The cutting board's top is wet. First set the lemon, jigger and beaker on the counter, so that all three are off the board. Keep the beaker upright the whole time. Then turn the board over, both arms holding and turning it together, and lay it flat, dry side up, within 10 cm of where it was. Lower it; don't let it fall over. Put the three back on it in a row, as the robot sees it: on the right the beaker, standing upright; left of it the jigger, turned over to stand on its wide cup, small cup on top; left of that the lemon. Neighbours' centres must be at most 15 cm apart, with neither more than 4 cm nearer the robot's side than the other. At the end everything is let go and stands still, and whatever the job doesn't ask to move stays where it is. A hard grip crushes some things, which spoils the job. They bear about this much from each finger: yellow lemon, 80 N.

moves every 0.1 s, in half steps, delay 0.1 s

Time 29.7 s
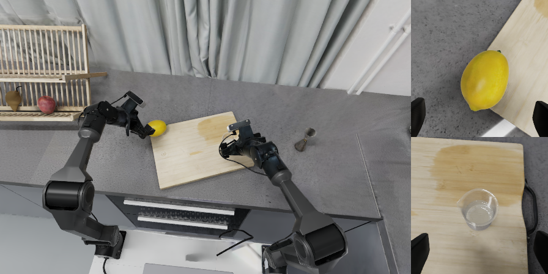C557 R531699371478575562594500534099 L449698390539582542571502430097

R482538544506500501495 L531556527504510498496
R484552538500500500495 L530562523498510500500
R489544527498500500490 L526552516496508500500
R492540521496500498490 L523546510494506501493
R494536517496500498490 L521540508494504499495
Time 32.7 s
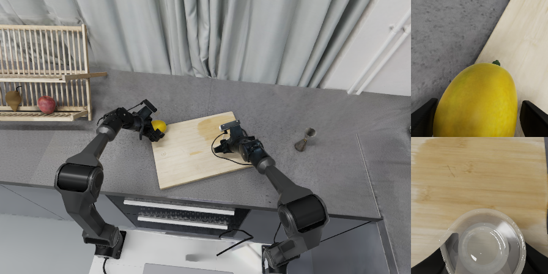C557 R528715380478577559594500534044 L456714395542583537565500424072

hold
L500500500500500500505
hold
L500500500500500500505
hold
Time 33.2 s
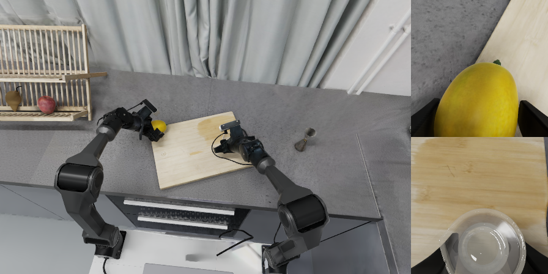C557 R528715380478577559594500534044 L456714395542583537565500424068

L500500500500500500505
hold
L500500500500500500505
hold
L502500500498500500505
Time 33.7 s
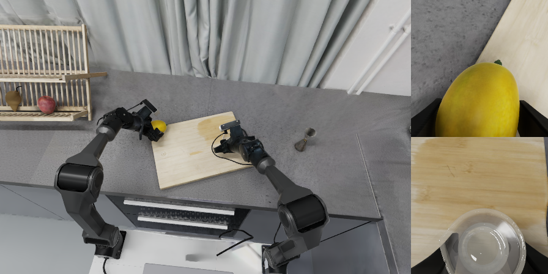C557 R528715380478577560594500534044 L456714395542583537566501424064

hold
hold
R502484498 L502480496498504500500
R501468494496500498500 L503462492496504500505
R502432496498500500500 L502428496498502500500
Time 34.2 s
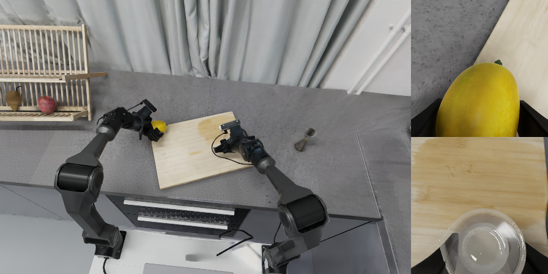C557 R528713380478578559594500534044 L456713394543584535564499423062

R500402500502500502500 L498400504504498500500
R502426500 L496418504506496499500
R502462498 L496446502506496499500
R502494496 L496472500
R502502496 L496480502
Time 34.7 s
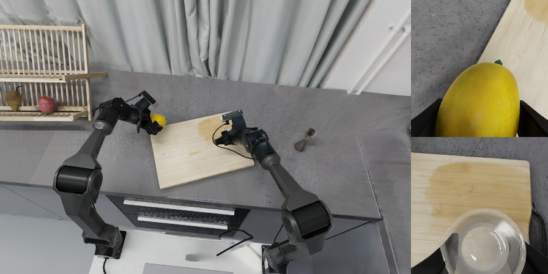C557 R528701380478577560594500534044 L457703394542584534565498424062

L496480504
L498478504
L498480504
L498486502
L498492502
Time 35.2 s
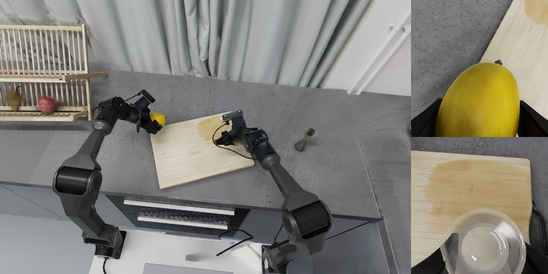C557 R528701380478577559594500534044 L456701394542583536565500424062

hold
hold
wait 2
R521490514502506502500 L478494518504488502500
R545480530504512502500 L454486539506478503500
R556472539504516504500 L443480550510470503500
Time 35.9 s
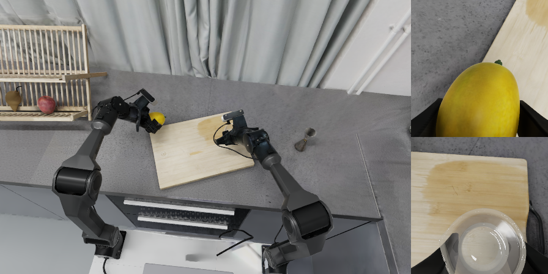C557 R531700382480577561595500532044 L454700396540583538568501427062

R561476544504516504500 L439484554510468503500
R565488548504516502500 L443496552508466503500
R567498548502516500500 L445502552506468501500
R569502549502518500500 L445506552506468501500
R571500549502518500500 L443506552506468501500
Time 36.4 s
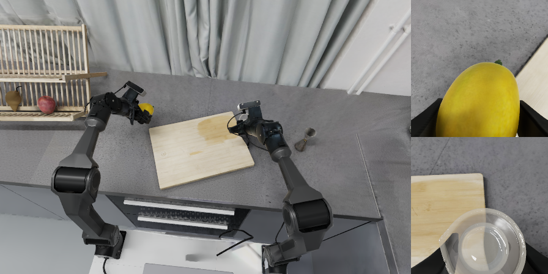C557 R545696391487575565598500519044 L443697404529582549582504444062

R569500549502518500500 L443506552508468501500
R571500549504516500500 L441504552508468503500
R571500549504516500500 L441504554510468503500
R571500547504516500500 L441502554510470503500
R569500549506518499500 L439504554510470503500
